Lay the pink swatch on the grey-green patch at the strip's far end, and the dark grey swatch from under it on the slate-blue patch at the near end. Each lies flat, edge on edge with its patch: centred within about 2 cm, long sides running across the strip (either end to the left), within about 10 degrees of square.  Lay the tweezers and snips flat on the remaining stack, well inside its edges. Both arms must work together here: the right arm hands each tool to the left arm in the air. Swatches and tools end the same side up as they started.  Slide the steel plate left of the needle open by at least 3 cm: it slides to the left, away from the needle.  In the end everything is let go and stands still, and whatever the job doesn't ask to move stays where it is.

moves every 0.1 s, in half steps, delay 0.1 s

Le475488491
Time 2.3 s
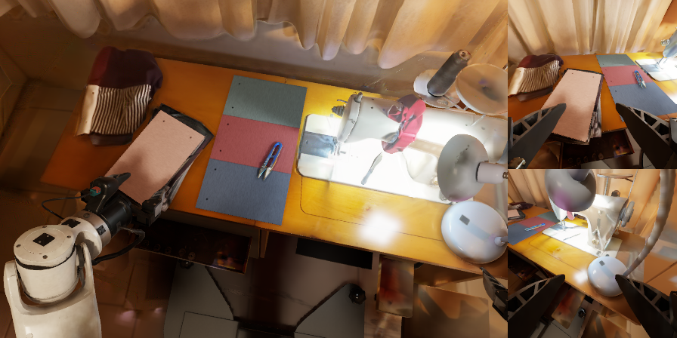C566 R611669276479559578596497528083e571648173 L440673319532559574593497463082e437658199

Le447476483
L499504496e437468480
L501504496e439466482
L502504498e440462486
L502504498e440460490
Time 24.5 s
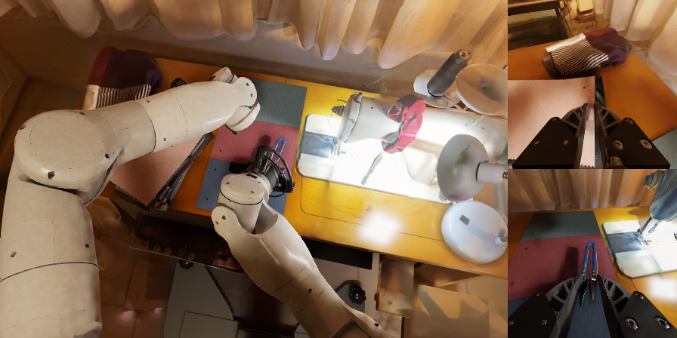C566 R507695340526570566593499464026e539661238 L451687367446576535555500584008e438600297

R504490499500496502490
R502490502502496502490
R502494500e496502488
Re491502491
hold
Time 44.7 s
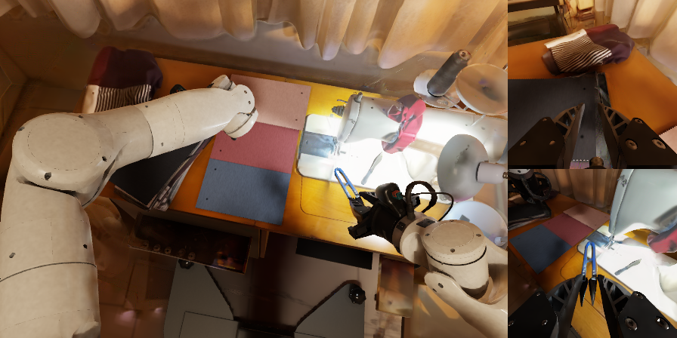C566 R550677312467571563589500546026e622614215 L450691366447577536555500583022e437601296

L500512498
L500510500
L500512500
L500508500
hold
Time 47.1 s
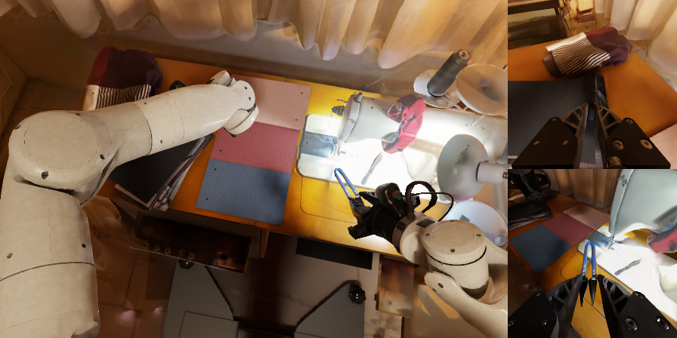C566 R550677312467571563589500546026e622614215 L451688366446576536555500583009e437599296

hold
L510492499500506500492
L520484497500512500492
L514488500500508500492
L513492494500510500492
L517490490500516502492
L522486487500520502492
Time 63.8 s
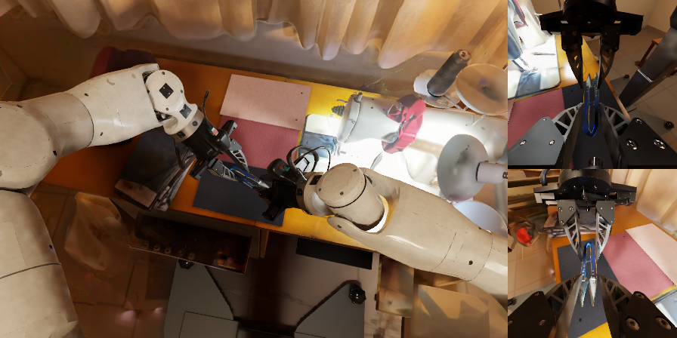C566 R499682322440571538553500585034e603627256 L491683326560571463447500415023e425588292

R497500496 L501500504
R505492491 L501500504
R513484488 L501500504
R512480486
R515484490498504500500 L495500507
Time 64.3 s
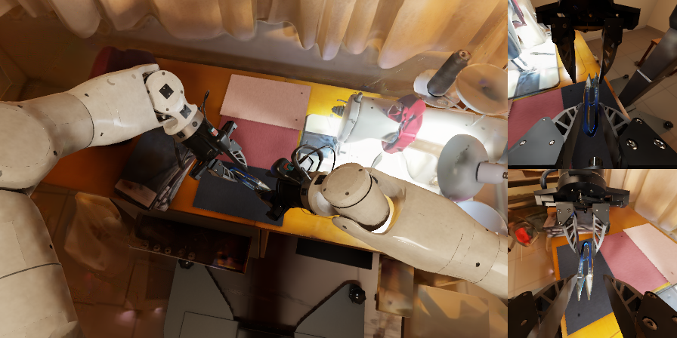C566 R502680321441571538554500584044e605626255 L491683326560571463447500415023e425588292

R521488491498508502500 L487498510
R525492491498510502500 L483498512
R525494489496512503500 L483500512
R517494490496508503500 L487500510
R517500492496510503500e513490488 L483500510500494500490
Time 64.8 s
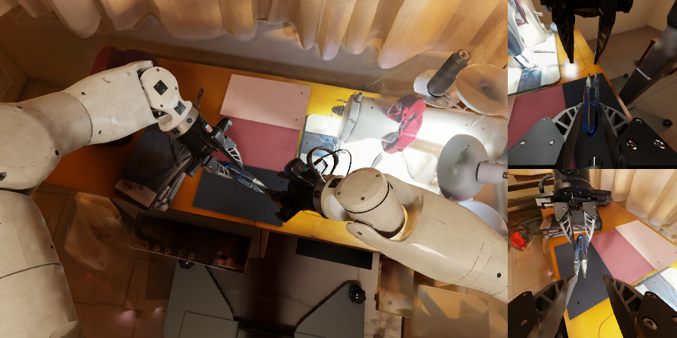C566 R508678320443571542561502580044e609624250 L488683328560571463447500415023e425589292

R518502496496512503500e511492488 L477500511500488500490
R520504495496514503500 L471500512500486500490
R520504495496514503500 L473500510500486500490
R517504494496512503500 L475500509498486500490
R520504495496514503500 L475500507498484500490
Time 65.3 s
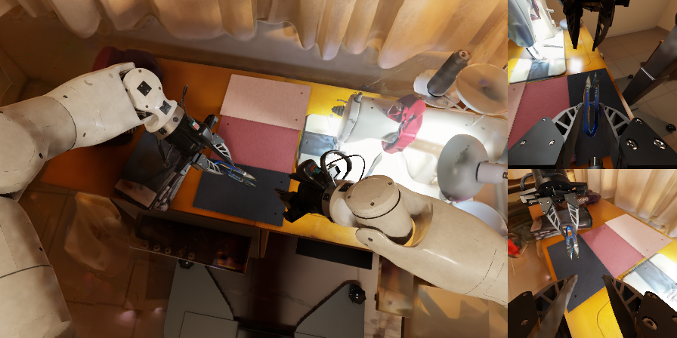C566 R513678320447571547570505571044e611623247 L482683330564571469456500410023e420589290

R524504495496518503500 L475500507500480500490
R526504495495520505500 L474502505500478500490
R521504493495516505500 L478502503500482500490
R524506495496516503500 L478502503500482500490
R524506497496518503500 L476500503500482500490
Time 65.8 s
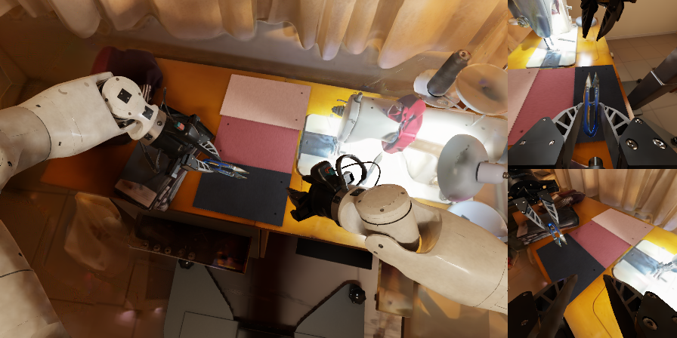C566 R520679320454571553580508559044e613623242 L476684333568571481472501404023e414588286

R526506495495518505500 L474502503498480500490
R522504495495516505500 L478502505498482500490
R524504495496516503500 L478502503500482500490
R524504495496518503500 L476500505500480500490
R526506495495518505500 L474500503500478500490
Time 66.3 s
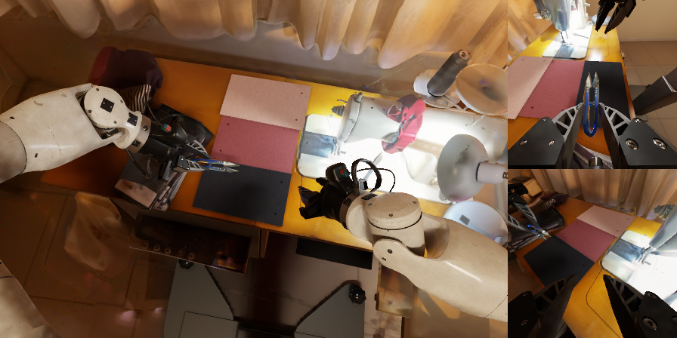C566 R527680320461572558589512545044e615623238 L470684334570571493489500401023e408586281

R522504495495516505500 L478500505500482500490
R524504497496516503500 L478502503498482500490
R524504497496518503500 L478500505500480498490e472506473
R526506497495518505500 L476500503500478498490e470508470
R522504495495516505500 L480500503500482500490
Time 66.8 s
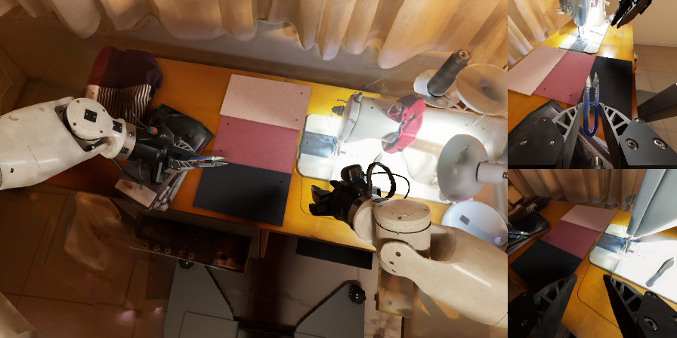C566 R534681320469573561594516529044e616622235 L463685336570571506508500400023e401586275

R524506497496516503500e500508486 L480500505500482500490
R522506497496518503500e498512486 L476502505500480500490
R524506497496520503500 L474502503498478500490
R518504496496516503500 L480500505498482498490
R518506498498516500479 L478500505500482498490
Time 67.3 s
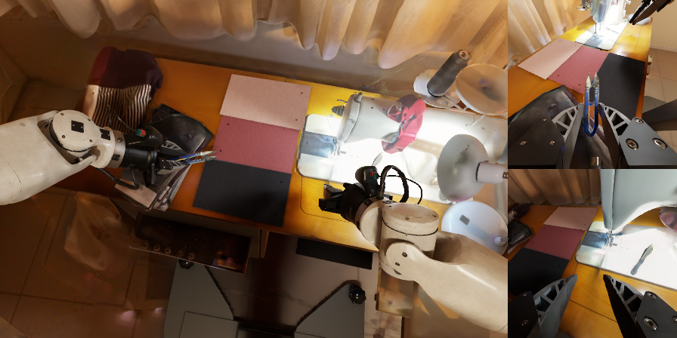C566 R541682320478574563598518512044e617623233 L457685337568571518525500403023e396587268

R520508501500520498479 L473502506500478500490
R516508500500520500487 L472502504500476500490
R508506499500514500500 L482500502500484500490
R508506501502514498500 L482500502500484498490
R508506503503518496500 L477500507500478498490
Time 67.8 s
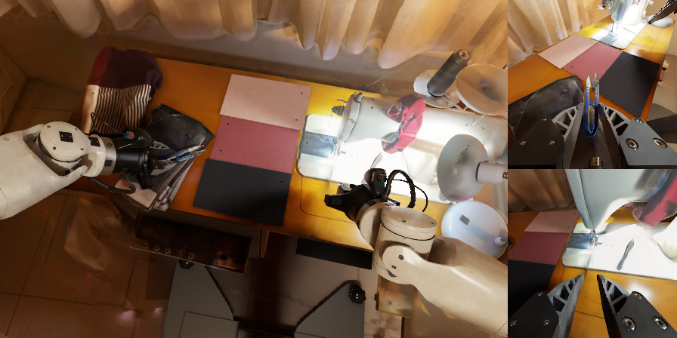C566 R547684321491574567599516496024e616625233 L451686339564571530542501409023e392588262

R508510503503518494500 L473504506498476500490
R504510501501514496500 L482500502500484500490
R506510503501514496500 L482500502500484500490
R511510505503518494500 L476502505500480500490
R511512505503518494500 L474502505500478498490
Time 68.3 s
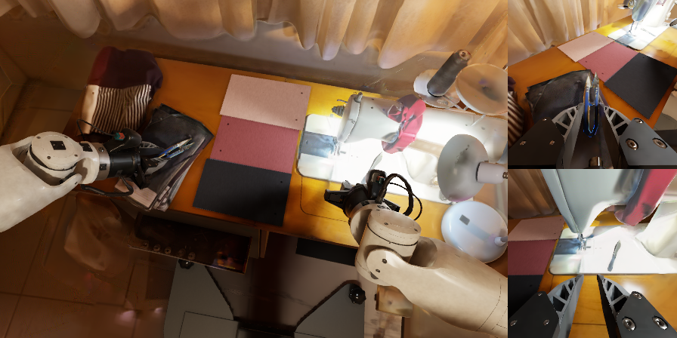C566 R551685322506572570597511481024e612630235 L445686341558571541557501418023e389589257

R504510501501512496500 L480500503500482498490
R506510503501514496500e478528505 L480500503498482500490
R511510505503518494500e475532507 L476500505498480500490
R511512505503520494500 L474502505500478498490
R506508503501514496500 L482502502500484498490
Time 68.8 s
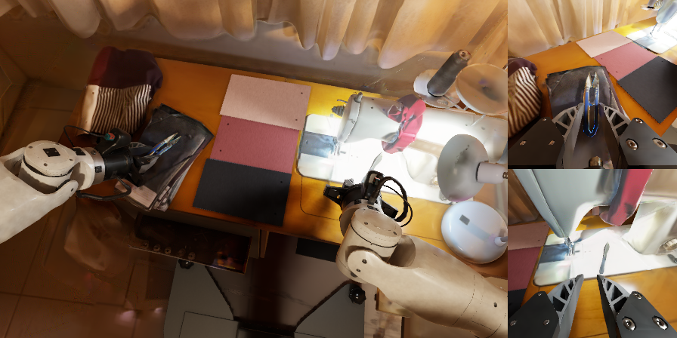C566 R555686324521568570594506466024e607637238 L438687343549571551571500430023e387591251

R506510503501514496500 L482504502500484500490
R511510505503518494500 L477504507500480500490
R509512505503518494500 L476504505500480500490
R507510505503514496500 L482504502500484500490
R507508507501510496500 L494508501500492498490
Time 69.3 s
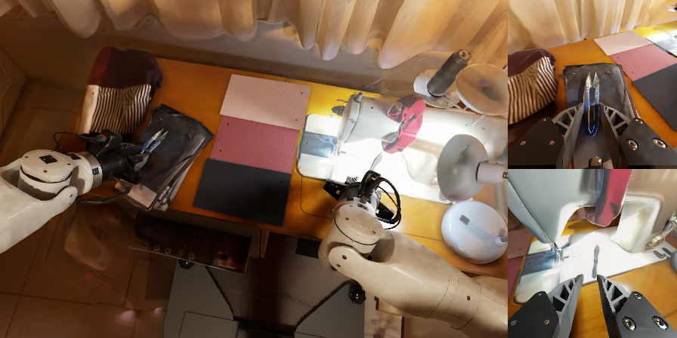C566 R558688325535565568588502452024e601642240 L432688344540571558582501443023e385593248

R509508509500508498500 L500512500
R511514505500510500500e469538476 L498514500
R511510509502508498500 L498514498e501506504
R505512505500506498500 L498514498e501506504
R507506507500506498500e476522489 L496512501
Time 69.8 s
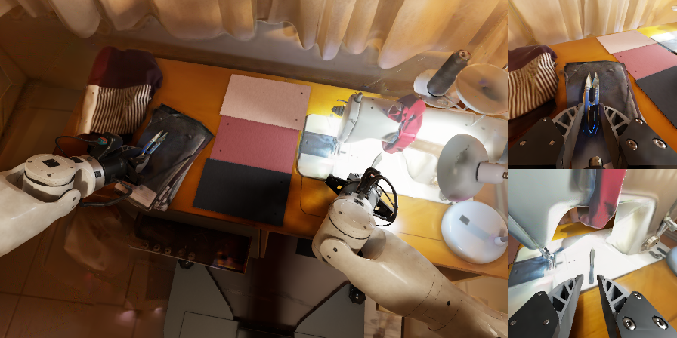C566 R561689328542562566584501446024e595649237 L432691344540570559583500444023e386594250

R505508505 L498508500500498500490
R504508503500506500500 L498508500
R503504504 L500506500
R498506502 L500506500
R503504506 L500504500
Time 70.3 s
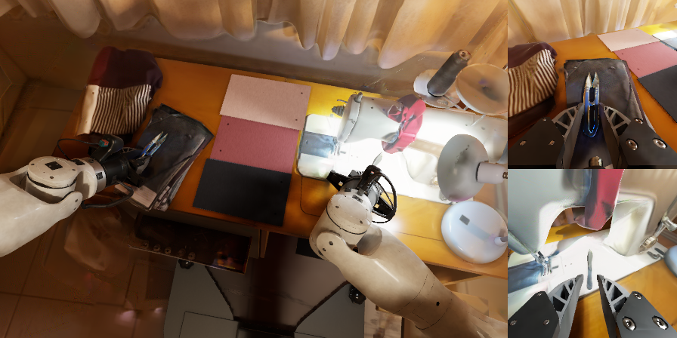C566 R563690329545562564582500442024e591653235 L431692344539570559583500445023e386594251

R501504506e482514488 L500504500
R501504508e478518485 L498504500
R498508502 L498504500
R503506504 L498504498
R501504506
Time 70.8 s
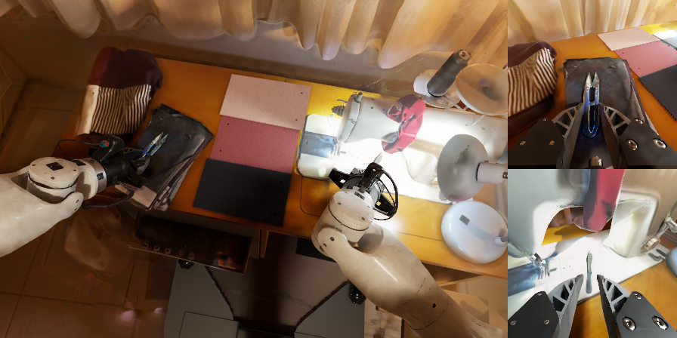C566 R564691331546562564581500442024e588655233 L431693344539570559583500445023e386594252

R501504506e480514489 L498504500
R501502506e476518485 L498504500
R500508502 L500504500
R501506504
R498504502 L500502500498500500518
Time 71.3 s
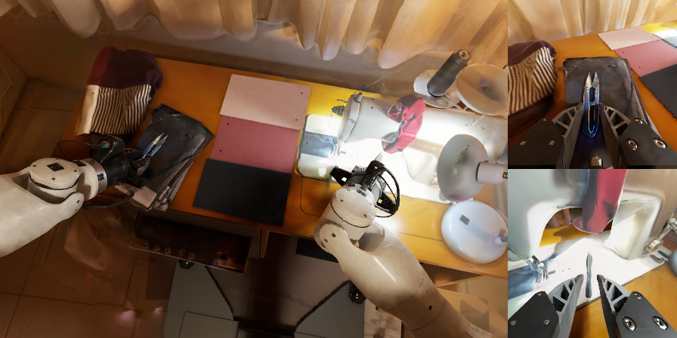C566 R565691332546562564582500442024e585657231 L431694344539570559583500445023e387594252

R496500503e476514487 L498500500498498500518
R496500501e478514487 L498500500500500500515
R494506497
R496502499
hold
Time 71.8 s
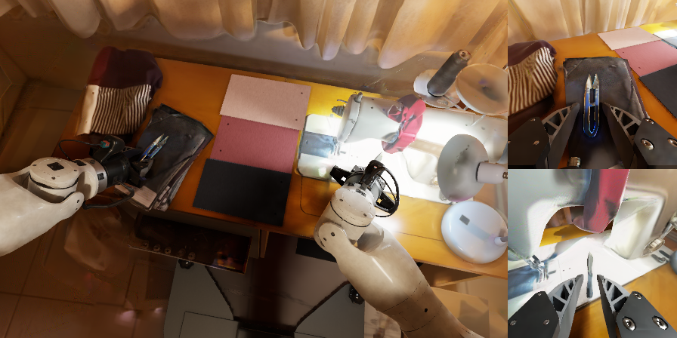C566 R565692333545562564582500442024e583658230 L431694344539570559584500445039e387594252

hold
hold
hold
hold
hold
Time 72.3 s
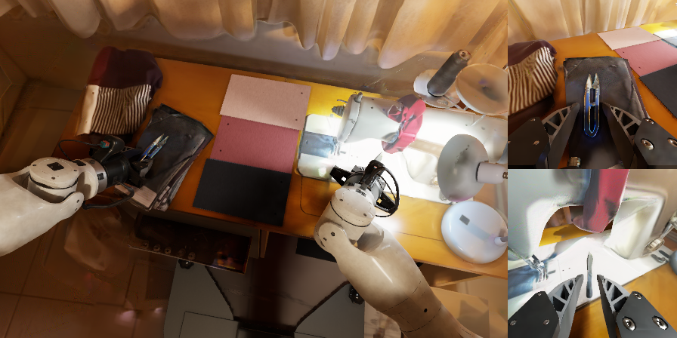C566 R565692332545562564582500442024e583658230 L431694344539570559584500445039e387594252

hold
R501510504 L500496500
R503522508500498500500 L500492500
R505528507 L502482500
R507526505e482510484 L504474499
R506520501e477514481 L510468501500502500496
R501522496 L514466502502506500500
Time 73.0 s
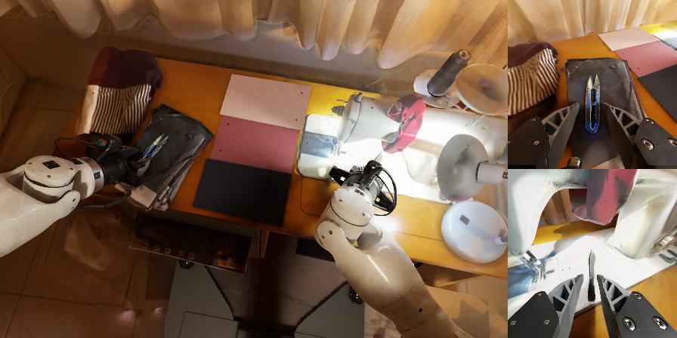C566 R565696334545561565582500443024e581659229 L431691344538571559584500445039e386594249

R504516497 L514470502502508498500
R502512500 L518480500502512498500
R500512500e484508486 L524486499502516500500
R500508498e480510485 L524490499502518500500
R501508496 L524490499502518500500
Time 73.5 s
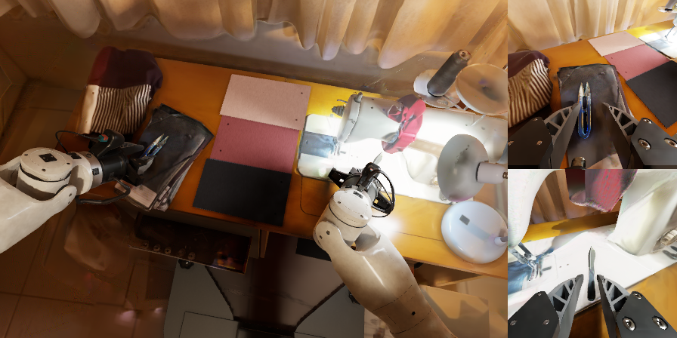C566 R565699334545561565582500443024e578661227 L435687343545571554577500436036e385594247

R504504497500500500476 L522492497500516500500
R502504498500498500476 L524492497500518500500
R502504498500500500488 L524492499502518500500
R502504498498500498492e483508490 L522494499502518500500
R502504498498500498492e478510489 L514496498500510500500
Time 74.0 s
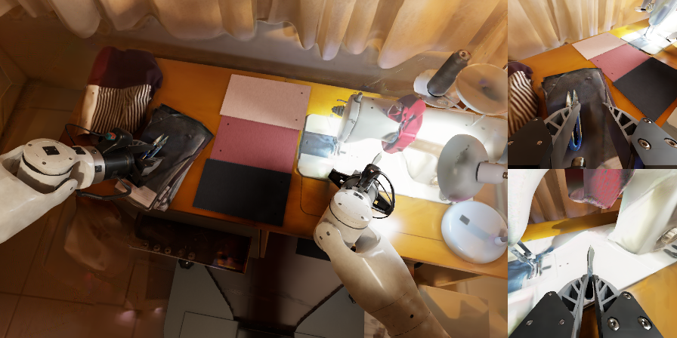C566 R566699334544561565583500444009e577662225 L441685341553571547566500425036e386592251

R500504498500500502492 L512496498500508500500
L518494498500512500500
L516494500502512500500
R500496498 L510496501502508500500
R497490496e474508489 L508498499500506500500
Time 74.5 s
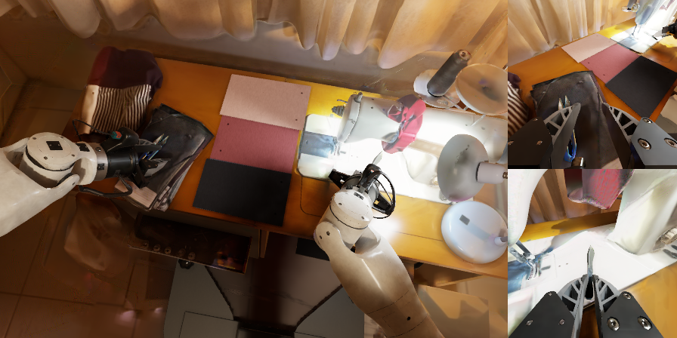C566 R566699334544561565583500444009e575662224 L445684340557571541559500419036e387591254

R497486496e470510486 L508496501500506500500
R498482500 L508496501502506500500
R500480502 L508496501
R500482502 L508498501500504500500
R500486502 L506498501
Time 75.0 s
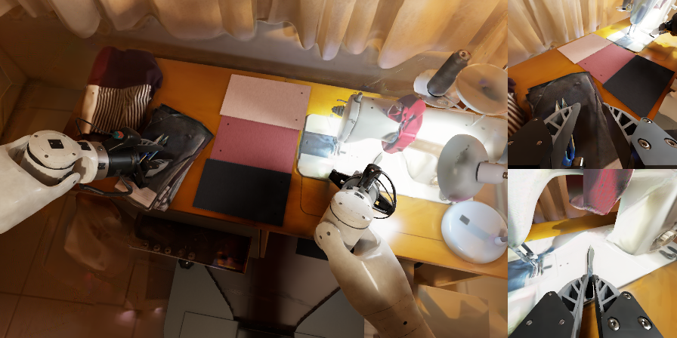C566 R565697333544562565583500444009e572663222 L446684340559571539555500417036e388590255

R500488500e472508490 L504496501
R498488500e468508488 L504496501502502500500
R498488498 L504496501
R500486498 L504496501
R500486498 L506498499500504500500
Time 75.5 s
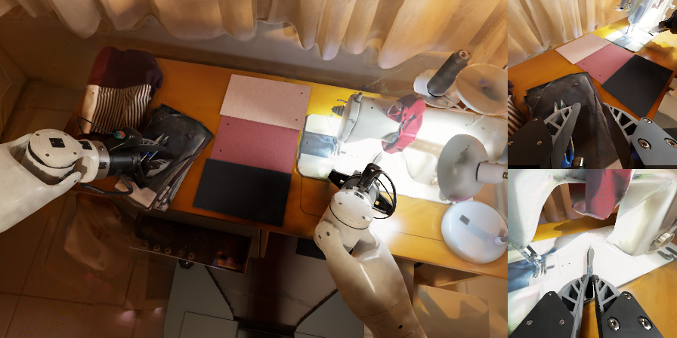C566 R564696332544562565583500444009e569664221 L447684340559571538554500416036e388590255

R500488498 L506498499
R500486500e472506490 L504498501
R500486498e466506488
R499488496 L502498502500502500500
R502488498 L504498499
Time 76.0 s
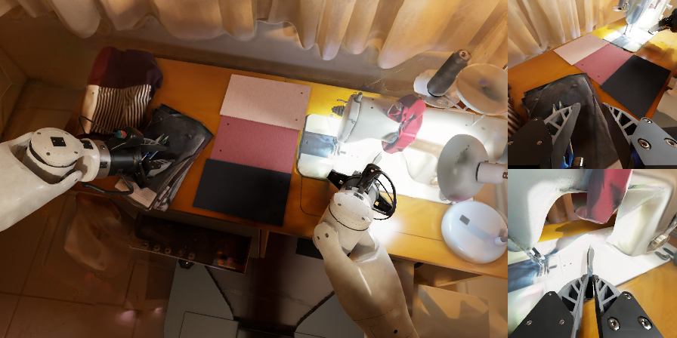C566 R564694332544562565583500444009e565665219 L447684340560571537552500415036e388590256

R502488500
R502492502 L502500500500504500500
R502494502e475504495 L504498499
R504494501e475504495
R504498499
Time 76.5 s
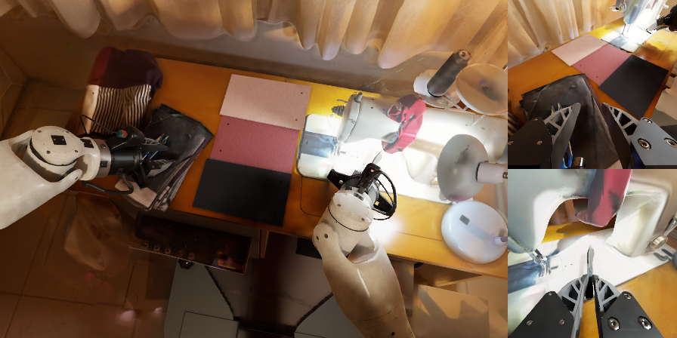C566 R563693331544562565583500444009e564665218 L448684340561571536551500414036e389590257

R504494501
R502494502
hold
hold
hold
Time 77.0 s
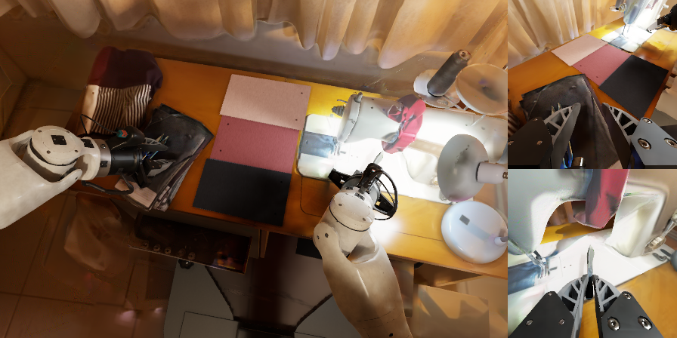C566 R564692331544562565583500444009e562666218 L448684340561571536551500414036e389590257

hold
hold
R493498493500496502492 L504500499500504500500
R486494486499490504492 L506500499
R483492480499486504492 L506500499502506500500
R483492480501486506492 L506500497500508500500
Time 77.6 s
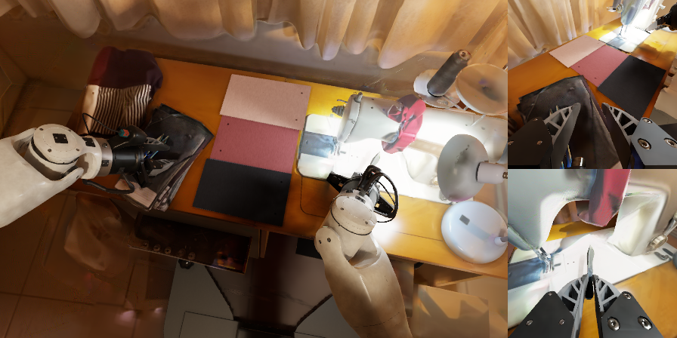C566 R562692330540563567585502448009e563665215 L449683339562571534548500412036e389589257

R481494478499484506492 L508500499500508500500
R483492476499484506492 L508500501500506500500
R487492482501488504492e509496475 L504502497500504500500
R487494482501488504492e509496477 L506500497500506500500
R483494480499488504492 L510498497500510500500
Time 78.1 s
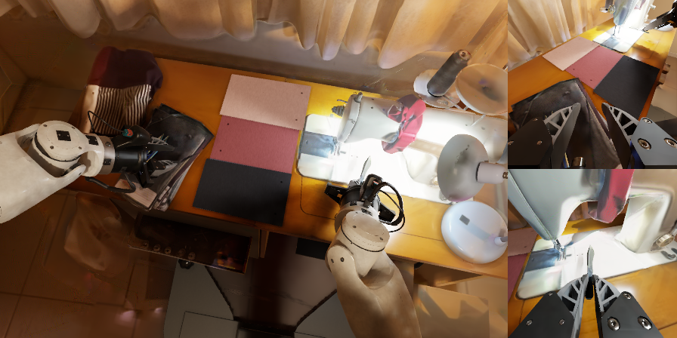C566 R557690325528564571591506459009e568664209 L452683339564571530543500410036e390589260

R483492478499486504492 L512498498500510500500
R481490478499484506492 L510500499500510500500
R485492480499486506492 L508500497500508500500
R484492484501486504492 L510500499500510500500
R480494483500482502492 L512498498500512500500
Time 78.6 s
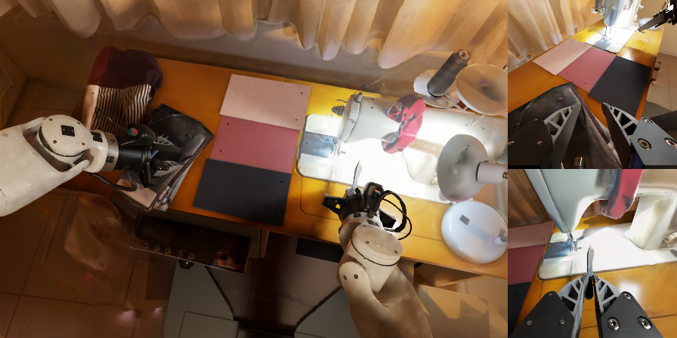C566 R552687320515566574595511471009e572662203 L455682338567571524534500406036e392588263

R475494481501480504492e547482490 L514498498500512500500
R478494483501482504492e547480492 L512500496500510500500
R476494489500478500492 L514500496500514500500
R473496492502474500492 L516498496500516500500
R473496494502474500492 L518498498502516502500
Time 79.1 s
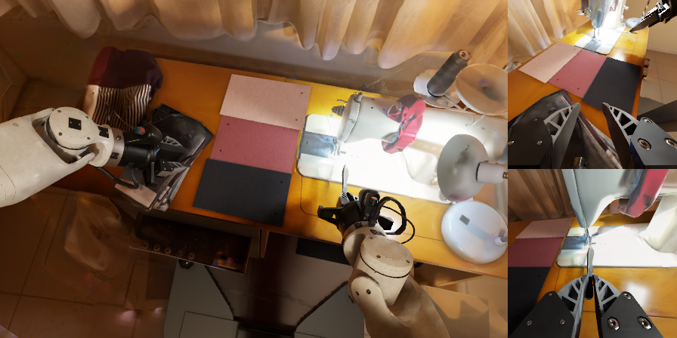C566 R546686317500565576599513489009e582658201 L459682336569570515522500402036e395587267

R473498496502474498492 L518498496500516502500
R471498498501474496492 L520496495500516500500
R476498499503476496492 L518498498500514500500
R474496499504476497492e550474524 L518500496500516500500
R474498499504474497492e550470528 L520498495500518500500
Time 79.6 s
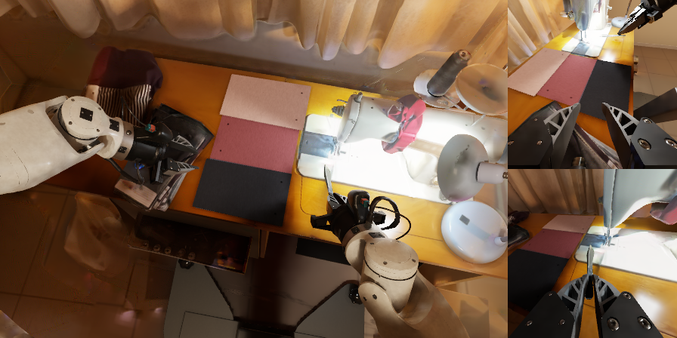C566 R539685316483564575599512512009e591654203 L465681335570571505507500400036e399586272

R476498501501474496492 L516498498500514500500
R478500501501476496492 L516498498500514500500
R476498501503474496492 L518498496500516500500
R478500499503476496492 L518498498502516500500
R478500501503476496492 L518498498500516500500
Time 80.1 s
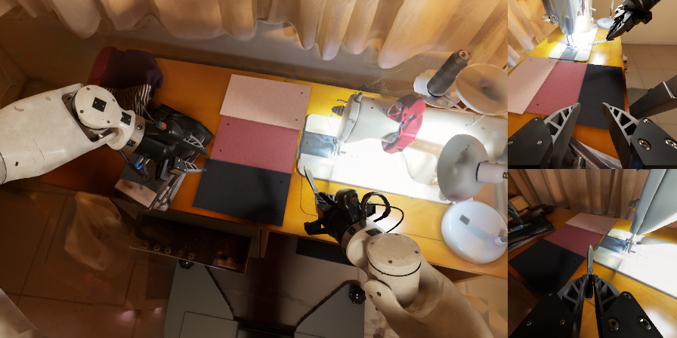C566 R531684315467562571593509535009e600648209 L470680333571571495492500400036e403586277

R476500501502474498492 L518498496500516500500
R480500503502476498492 L518496498500514500500
R480500503503476496492 L518498498500516500500
R476500501503474496492 L520498497500518500500
R478500501503476496492 L518498498500514500500
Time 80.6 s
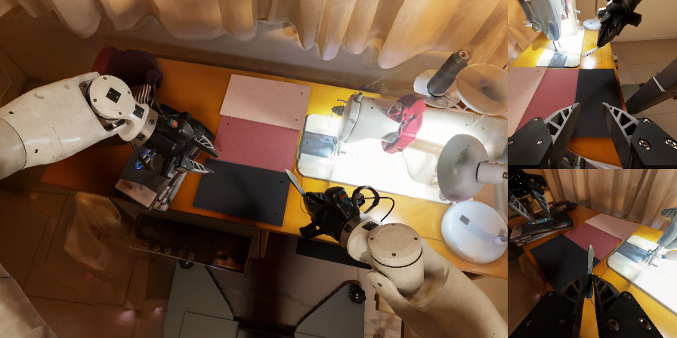C566 R524683315453562563583507556009e605644215 L475679332569571483477500403036e408586282

R480500503503478496492 L518498498500514500500
R476500501504476497492 L520498495500516500500
R478498503504476497492 L520496497502516500500
R480500503501476496492 L518498498502516500500
R478500503503476496492 L518498498500516500500e518514514
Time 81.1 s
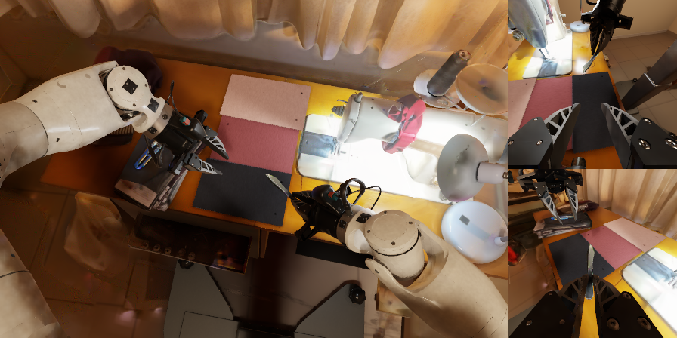C566 R517683314441561553568503573009e607641223 L480678330566571474463500407036e414586286

R478500505503476496492 L518498498500514500500e518514514
R479500509502484498492 L512500500500510500500
R478498515502492500492 L508500499500506500500
R474500514 L506500499500504500500
R474502516500496498492 L506500499500506498500
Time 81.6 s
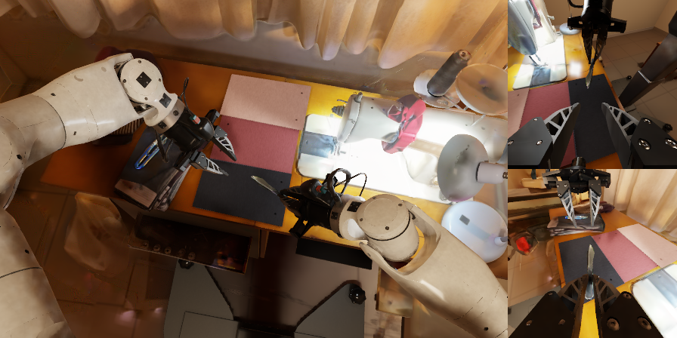C566 R510682315435561544557501582009e606641230 L484677329562571467454500411036e418588289

R476500515500494498492 L508500499500506498500
R478500515502494500492 L506500501500504500500
R480500513 L506500499
R482502513 L508502499500504500500
R484502514 L508506497
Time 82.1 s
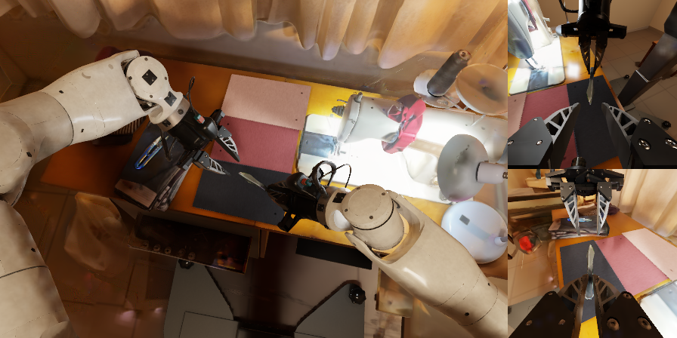C566 R504682318433561542553500585009e602643236 L486677329561571464450500414036e420588290

R488502514 L510506497
R487502512e492498519 L506506497500502500500
R491502509e496496519 L505506495
R495502505 L506508497
L506510497
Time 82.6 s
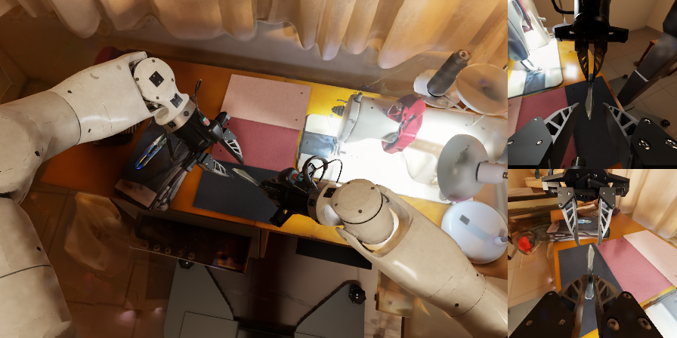C566 R501682321433561542553500585009e600644239 L488678328560571463448500415036e422589291

L507510495
L507508495
L505508495
L503508496
L503508496
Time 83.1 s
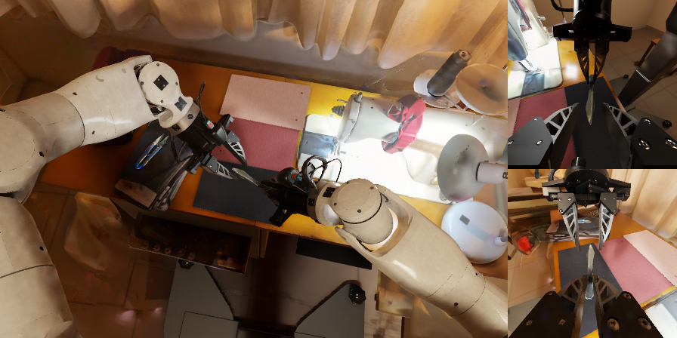C566 R501682321433561542553500584009e600644239 L489680327560571463448500415036e422590291

Re505490507 L503508496
Re505490509 L503508496
R504502501 L501510496
L503510496
L501508496
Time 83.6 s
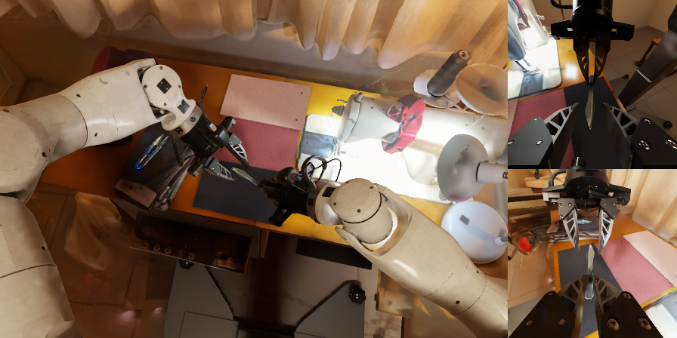C566 R501682321433561542553500584009e600643240 L490681327560571463448500415036e423590291

L503506496
L501508496
L503508496
L503508496
L501506496
